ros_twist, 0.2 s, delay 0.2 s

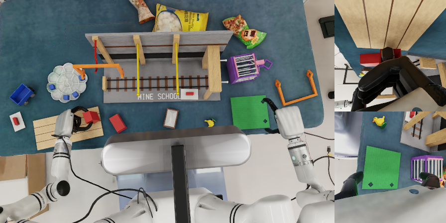R 292 -376 149, 34 39 -85, 91 8 40, 105, tips -2 71 141, -9 166 143, -18 70 92, -34 75 80, -51 77 69. L 360 301 69, 22 -75 -62, 96 28 0, 41, tips -1 94 123, 17 131 147, 20 69 88, 37 74 78, 53 78 69. Camera 193 3 1127, 15 -1 -99, -10 -100 0

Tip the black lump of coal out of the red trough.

right_twist: {linear: {x: 0.000, y: 0.000, z: 0.000}, angular: {x: 0.00, y: 0.00, z: 0.00}}
right_gripper: {position: 0.105}
right_thumb: {thumb_x: 0.000, thumb_y: 0.000, thumb_z: 0.000}
right_index: {index_x: 0.000, index_y: 0.000, index_z: 0.000}
right_middle: {middle_x: 0.000, middle_y: 0.000, middle_z: 0.000}
right_ring: {ring_x: 0.000, ring_y: 0.000, ring_z: 0.000}
right_little: {little_x: 0.000, little_y: 0.000, little_z: 0.000}
left_twist: {linear: {x: -0.008, y: 0.027, z: -0.009}, angular: {x: -0.57, y: -0.15, z: 0.01}}
left_gripper: {position: 0.000}
left_thumb: {thumb_x: 0.000, thumb_y: 0.000, thumb_z: 0.000}
left_index: {index_x: 0.000, index_y: 0.000, index_z: 0.000}
left_middle: {middle_x: 0.000, middle_y: 0.000, middle_z: 0.000}
left_ring: {ring_x: 0.000, ring_y: 0.000, ring_z: 0.000}
left_little: {little_x: 0.000, little_y: 0.000, little_z: 0.000}
